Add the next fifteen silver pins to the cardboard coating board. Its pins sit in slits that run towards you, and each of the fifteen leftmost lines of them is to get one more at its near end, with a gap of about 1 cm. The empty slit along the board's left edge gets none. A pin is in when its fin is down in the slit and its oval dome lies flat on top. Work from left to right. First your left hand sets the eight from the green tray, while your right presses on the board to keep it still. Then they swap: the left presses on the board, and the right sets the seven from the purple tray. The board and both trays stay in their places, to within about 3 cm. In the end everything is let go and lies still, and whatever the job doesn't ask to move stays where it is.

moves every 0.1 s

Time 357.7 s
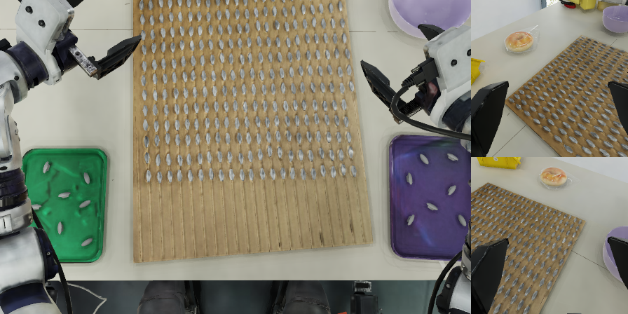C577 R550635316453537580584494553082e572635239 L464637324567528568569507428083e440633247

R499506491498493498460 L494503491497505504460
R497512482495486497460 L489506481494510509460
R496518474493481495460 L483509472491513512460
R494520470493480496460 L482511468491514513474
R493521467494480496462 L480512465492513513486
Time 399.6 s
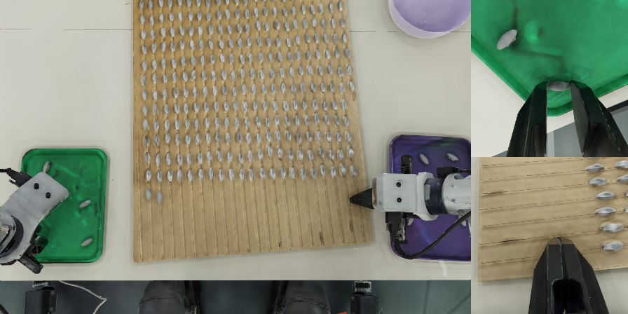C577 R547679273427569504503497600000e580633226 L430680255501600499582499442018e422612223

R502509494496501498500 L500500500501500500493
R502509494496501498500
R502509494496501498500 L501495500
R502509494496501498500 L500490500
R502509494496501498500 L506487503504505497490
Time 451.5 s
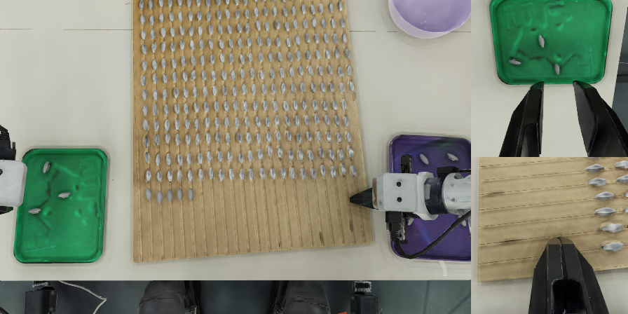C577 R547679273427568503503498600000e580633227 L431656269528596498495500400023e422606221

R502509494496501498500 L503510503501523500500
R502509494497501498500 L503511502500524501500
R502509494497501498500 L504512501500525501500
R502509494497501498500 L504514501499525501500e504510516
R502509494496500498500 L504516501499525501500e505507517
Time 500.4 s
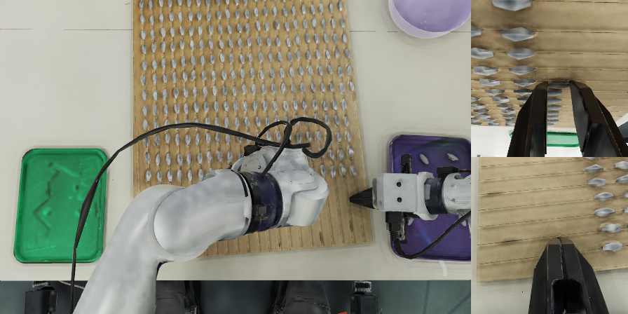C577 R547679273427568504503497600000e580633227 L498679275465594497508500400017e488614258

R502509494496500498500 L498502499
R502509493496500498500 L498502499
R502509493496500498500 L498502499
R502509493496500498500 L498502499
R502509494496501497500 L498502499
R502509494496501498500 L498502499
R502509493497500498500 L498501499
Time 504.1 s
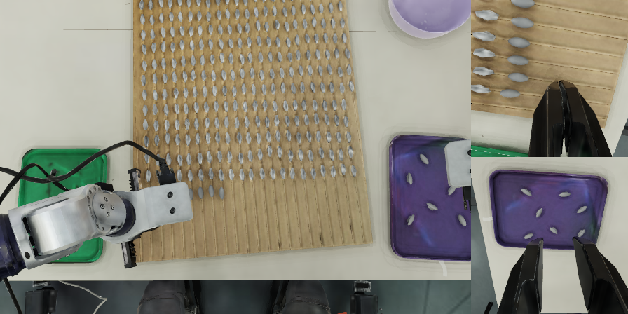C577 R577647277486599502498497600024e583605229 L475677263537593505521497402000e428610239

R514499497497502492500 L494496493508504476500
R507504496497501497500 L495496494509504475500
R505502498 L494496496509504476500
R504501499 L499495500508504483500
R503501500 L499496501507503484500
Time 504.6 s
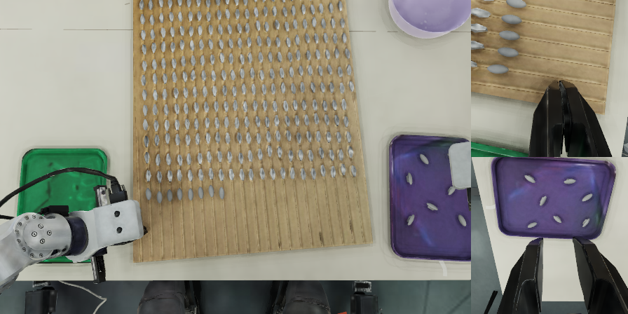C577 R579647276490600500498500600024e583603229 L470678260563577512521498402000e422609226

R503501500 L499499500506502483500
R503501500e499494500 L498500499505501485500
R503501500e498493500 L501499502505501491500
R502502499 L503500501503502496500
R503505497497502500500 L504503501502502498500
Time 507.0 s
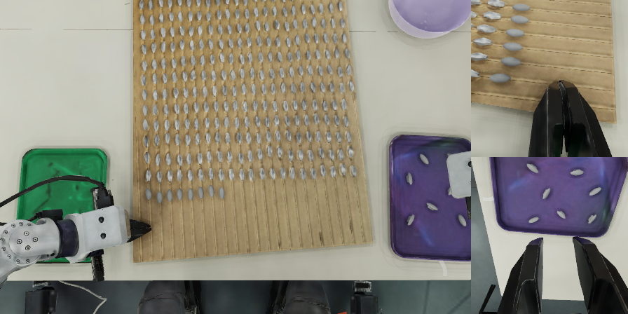C577 R581653274495600499492500600024e583602227 L471679261576563516519503402000e422613226

R512536487501483490500 L496508495497499503500
R510530489501487492500 L496508495497500503500
R510530489502487493500 L496508495497500503500
R510529489502488493500 L497508495497500503500
R511528488501489493500 L497508495497499503500
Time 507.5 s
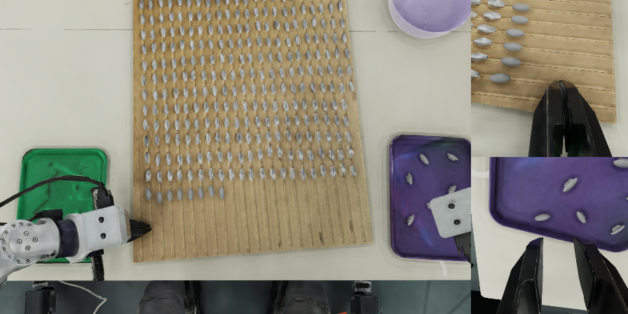C577 R586667269506600502473500596024e584603225 L471679261576563516519503402000e422613226

R507519493501492495500 L497508495497500503500
R506515494501493496500 L497508495497500503500
R505515494501492496500 L496508495497499503500
R505515493501492496500 L497508495497499503500
R504513494500493496500 L497508495497500503500
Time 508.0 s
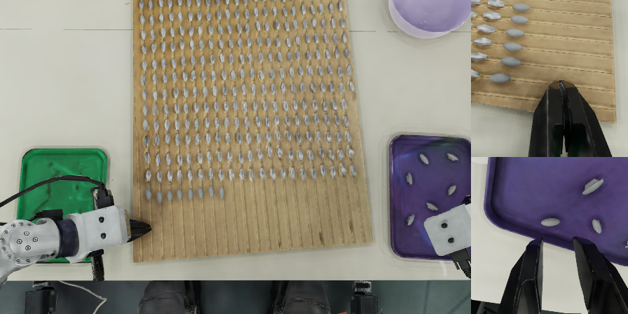C577 R588673268512599506463499593024e584604224 L471679261576563516519503402000e422613226

R503511494500495497500 L496508495497499503500
R503510495500496497500 L496508495497499503500
R503508495500497498500 L497508495497500503500
R502507496 L497508495497500503500
R501509496 L497508495497500503500
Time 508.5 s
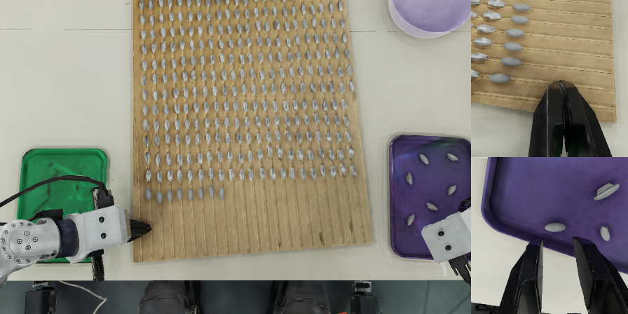C577 R588676267514599508459499591024e585605224 L471679261576563516519503402000e422613226

R501508496 L497508495497500502500
R501506496 L497508495497499502500
R502503496 L497508495497500502500
R502502496 L497508495497499503500
R502502496 L497508495497499503500
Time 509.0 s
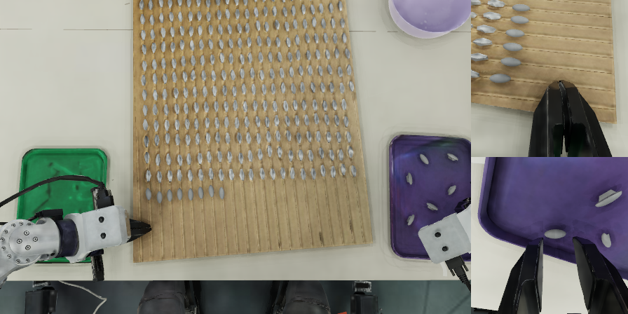C577 R588678267514599508459499591024e585606224 L471679261576563516518503402000e422613226

R501502496 L497508495497499503500
R501502496 L496508495497499503500
R502502496 L496508495497499503500
R502502496 L496508495497499503500
R501502496 L496508495497499503500
R501502496 L496508495497499503500
R502502496 L496508495497499503500
R501502496 L496508495497499503500
R501502496 L496508495497499503500
R502503496498499499500 L496508495497499503500
R501505495498498499500 L496508495497499503500
R502508495498498499500 L496508495497499503500
R502509496 L496508495497500503500
R502507497 L496508495497499503500
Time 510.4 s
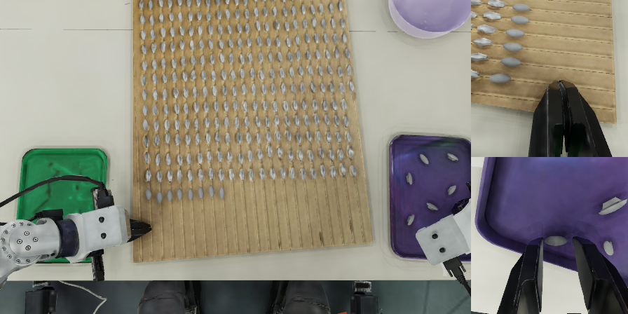C577 R588680267514599507457499590024e585607225 L471679261576563516519503402000e422613226

R503504496 L496508495497500503500
R503502496 L497508495497500503500
R502502496 L497508495497500503500
R502502496 L497508495497500503500
R502502496 L497508495497500503500
R502502496 L497508495497499503500
R502502496 L497508495497499503500
R502502496 L497508495497500503500
R502502496 L496508495497500503500
R502502496 L496508495497500502500
R502502496 L497508495497500502500
R501502496 L497508495497499503500
R501502496 L497508495497499503500
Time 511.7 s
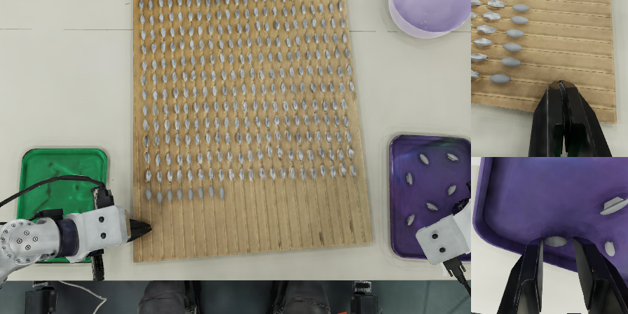C577 R588680267514599508457499590025e585607225 L471679261576563516518503402000e422613226

R501501496 L497508495497499503500
R501501497 L496508495497499503500
R501502497 L496508495497499503500
R501499496 L496508495497499503500
R500496495 L496508495497500503500
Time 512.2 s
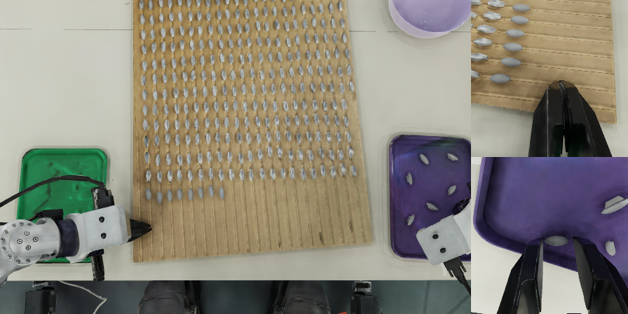C577 R589680266514599507457499590025e585607225 L471679261576563516519503402000e422613226

R500497495 L496508495497500503500
R498498498 L497508495497500503500
R499500500 L497508495497499503500
R499501500 L497508495497499503500
L497508495497500502500
L496508495497499503500
L496508495497500503500
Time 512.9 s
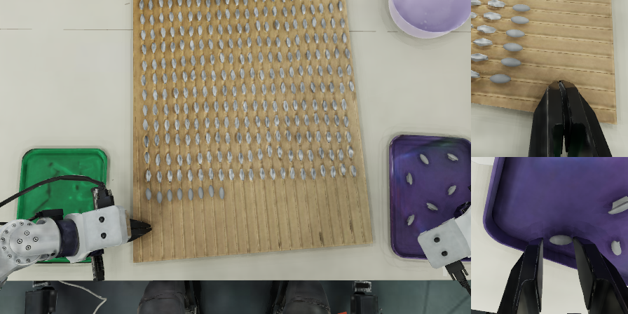C577 R589680266515599507457500590025e585606224 L471679261576563516519503402000e422613226

L496508495497499503500
L497508495497499503500
L497508495497500503500
L496508495497500503500
L496508495497499503500
L497508495497499502500
L497508495497500502500
L497508495497500503500
L496508495497499503500
L496508494497499503500
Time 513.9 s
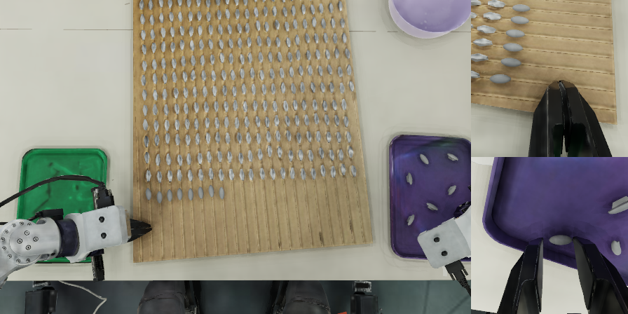C577 R589680266515599507457500590025e585606224 L471679261576563516518503402000e422613226

R500500500500500500486 L497508495497499503500
R500500500500500500486 L496508495497499503500
R500500500500500500492 L496508495497500503500
R500500500500500500494 L496508495497500503500
R500500500500500500494 L496508495497500503500
R500500500500500500494 L497508495497500503500
R500494500500500500504 L496508495497499503500
R500487500 L496508495497500503500
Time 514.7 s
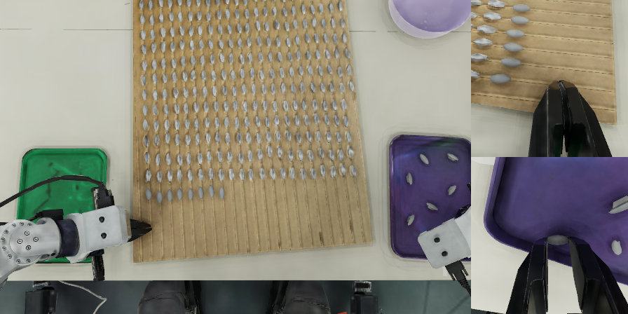C577 R589679265515599506457501590017e585606224 L471679261576563516519503402000e422613226

R488484502498502505500 L496508495497500503500
R476485505496504510500 L496508495497500503500
R464490506495505514500 L496508495497499503500
R458493505495505515500 L496508495497499503500
R471495504497504510500 L496508495497499503500
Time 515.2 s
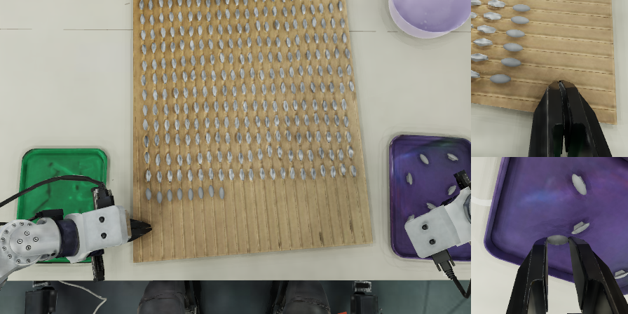C577 R578675266501600499461501592017e584606226 L471679261576563516519503402000e422613226

R469495505497504509500 L497508495497500503500
R465495506497504510500 L496508495497500503500
R466495506498504509500 L496508494497500503500
R465496505498504509500 L496508495497499503500
R462496505498504510500 L497508495497499503500
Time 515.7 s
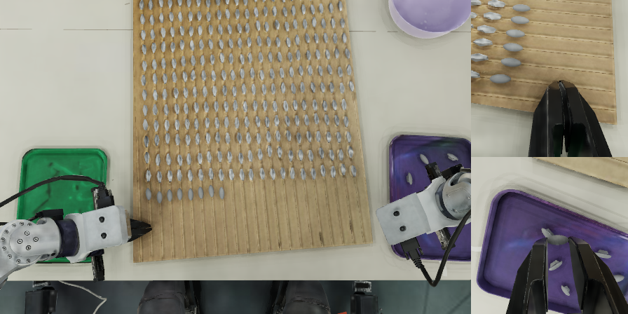C577 R565674268489599495467501594017e583608229 L471679261576563516519503402000e422613226

R462496506498504510500 L496508495497500503500
R462495506498504510500 L496508495497500503500
R459495507498504510500 L496508495497500503500
R460496506498504510500 L496508495497499503500
R460496506498504510500 L496508495497499503500
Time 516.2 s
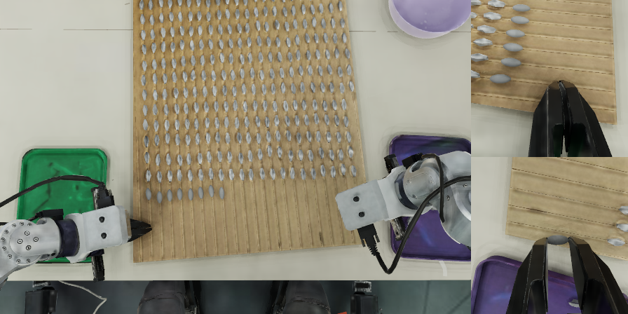C577 R549674270475597491472502596017e581612235 L471679261576563516519503402000e422613226

R459495506498505510500 L496508495497500503500
R460495506498504510500 L496508495497500503500
R460495507499504510500 L496508495497500503500
R458495508499504511500 L496508495497499503500
R461495507499504510500 L496508495497500503500
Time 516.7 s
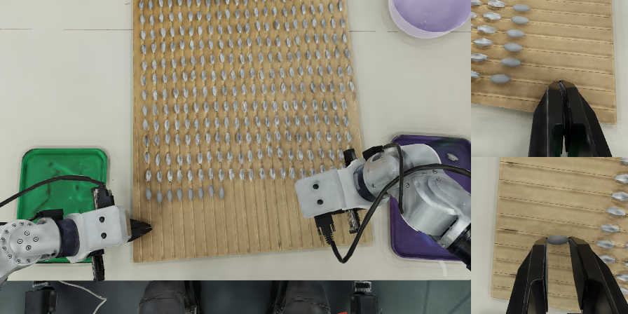C577 R532674271462592488477503597017e577617241 L471679261576563516519503402000e422613226

R461495507499504511500e488516512 L496508495497500503500
R461495508499505511500e487518511 L496508495497500503500
R466495509500504510500 L496508495497499503500
R469494509501505510500 L496508495497499503500
R470496508500505510500 L497508495497500503500
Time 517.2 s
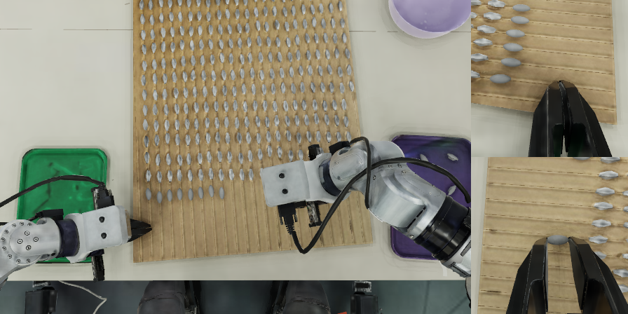C577 R517674273449585489483502598017e572624245 L471679261576563516519503402000e422613226

R470496506500504510500 L496508495497500503500
R475496506500504509500 L496508495497500503500
R479496505500503509500 L496508495497499503500
R481496505500502508500 L496508495497499503500
R484495505501502507500 L497508495497500502500
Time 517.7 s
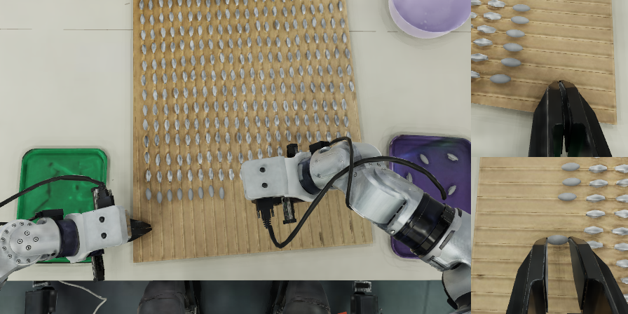C577 R508675274439579490488503599017e569628247 L471679261576563516519503402000e422613226

R486494504501502506500 L496508495497500503500
R489494503501501505500 L496508495497499503500
R490497503501500504500 L496508495497499503500
R492500502502500503500 L496508495497499503500
R492502502502499502500 L496508495497499503500
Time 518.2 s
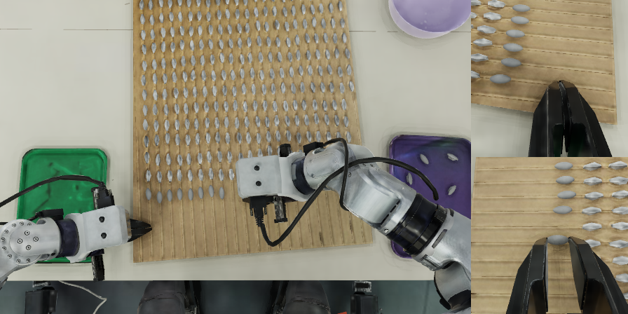C577 R506675275436576491490503599017e568630247 L471679261576563516519503402000e422613226

R494500502 L497508495497499503500
R495498502 L496508494497499503500
R497496502 L496508495497499503500
R496496502 L496508495497500503500
R496496502 L496508495497500503500
R496495502 L496508494497500503500
R496495502 L496508494497500503500
R496495502 L496508495497500503500
R496495502 L496508495497500503500
R496495502 L496508495497500503500
R496495502 L496508495497500503500
R496495502 L496508495497500503500
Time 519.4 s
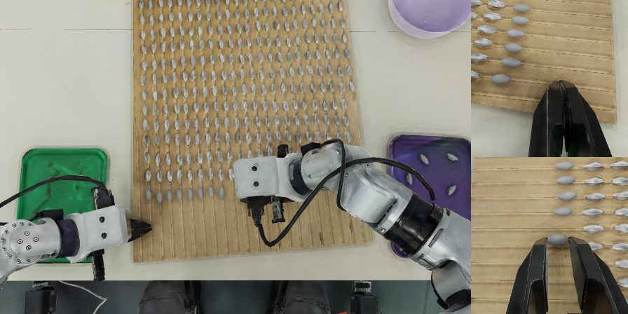C577 R505676275436576491490503599017e567631247 L471679261576563516519503402000e422613226

R497496502 L496508495497500503500
R498497501 L496508494497500503500
R498498501 L496508495497500503500
R498498500 L496508495497500503500
R499498500 L496508495497500503500
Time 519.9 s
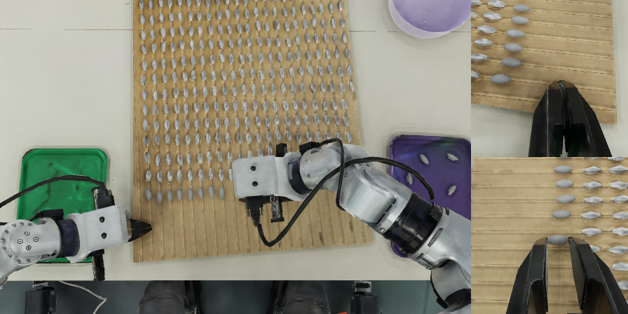C577 R504676275435576491489502599017e567631247 L471679261576563516519503402000e422613226

R499498501 L496508495497500503500
L496508495497500503500
L496508495497500503500
L496508495497500502500
L496508494497500502500
R498502501501501501500 L496508495497499503500
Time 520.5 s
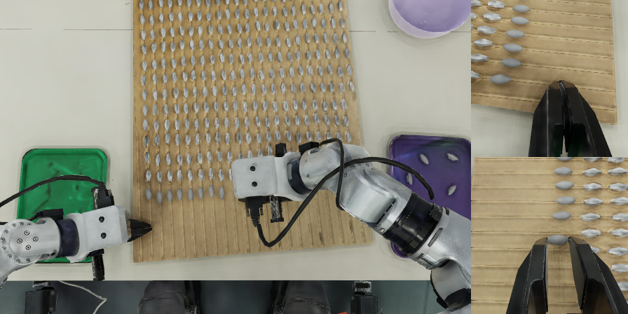C577 R504676275435576492489502599017e567631247 L471679261576563516518503402000e422613226

R497505502502502501500 L496508495497499503500
R496507502502502501500 L496508494497499503500
R498507501 L496508495497499503500
R498507500 L496508495497499503500
R499508499 L496508495497499503500
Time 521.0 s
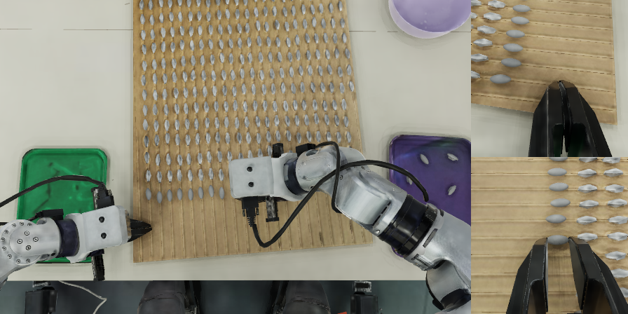C577 R503677276434575495491499600017e566632247 L471679261576563516519503402000e422613226

R498507498 L496508494497499503500
R499506498 L496508494497499503500
R499504497 L496508495497500503500
R500504497 L496508495497500503500
R500503498 L496508494497500503500
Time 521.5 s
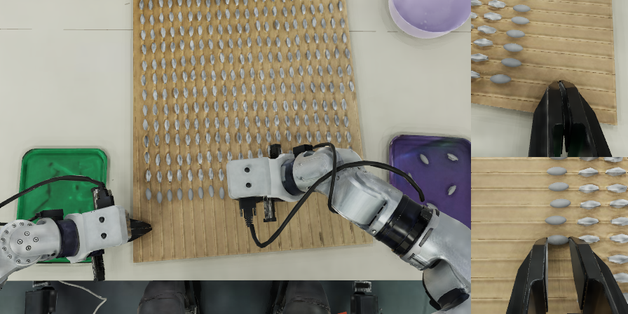C577 R502678276434575495491499600017e565633247 L471679261576563517519503402000e422613226

R500503498 L496508494497500503500
R500503498 L496508494497500503500
R501503498 L496508495497500503500
R500502498 L496508494497500503500
R501502498 L496508494497500503500
R501502497 L496508494497500503500
R501502498 L496508495497500503500
R501502497 L496508495497500503500
R501502498 L496508494497500503500
R501502498 L496508494497500503500
R500502498 L496508495497500503500
R500502498 L496508495497500503500
R500503497 L496508494497500503500
R500503497 L496508494497500503500
R500503498 L496508494497500503500
R499503497 L496508495497500503500
R499503497 L496508494497500503500
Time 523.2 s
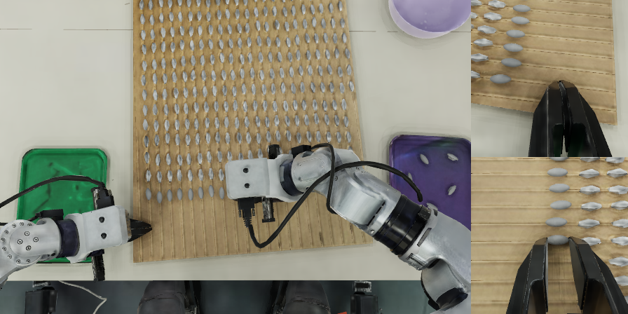C577 R502679276434575495491499600017e565633247 L471679261576563517519503402000e422613226

R500502498 L496508494497500503500
R501502498 L496508494497500503500
R501502498 L496508495497500503500
R501502498 L496508494497500503500
R501502498 L496508494497500503500
R500502498 L496508495497500503500
R501502498 L496508494497500503500
R501502498 L496508494497500503500
R500502498 L496508494497500503500
R500502498 L496508494497500503500
R501502498 L496508495497500503500
R500502498 L496508494497500503500
R501502498 L496508495497500503500
R502502498 L496508494497500503500
R502502498 L496508495497500503500
R503502498 L496508494497500503500
R503502498 L496508495497500503500
R502502498 L496508495497500503500
R502502498 L496508494497500503500
R502502498 L496508495497500503500
R501502498 L496508495497500503500
R501502498 L496508494497500503500
R501502498 L496508494497500503500
R501502498 L496508494497500503500
R501502498 L496508494497500503500
R501502498 L496508495497500503500
R501502498 L496508495497500503500
R501502498 L496508494497500503500
R501502498 L496508494497500503500
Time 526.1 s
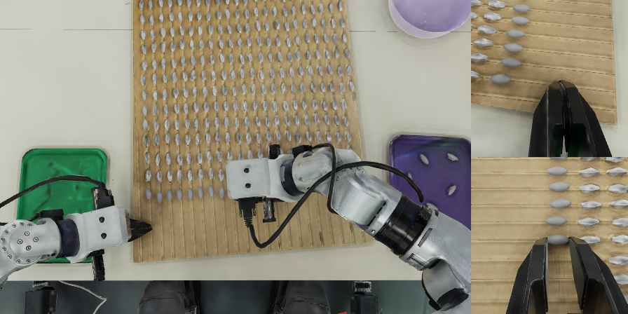C577 R502679276434575495491499600017e565633247 L471679261576563517519503402000e422613226

R501502498499501499514 L496508495497500503500
R501502498499501499509 L496508495497500503500
R501502498499500499505 L496508495497500503500
R501502498 L496508494497500503500
R501502498 L496508494497500503500
R501502498 L496508495497500503500
R501498498 L496508494497500503500
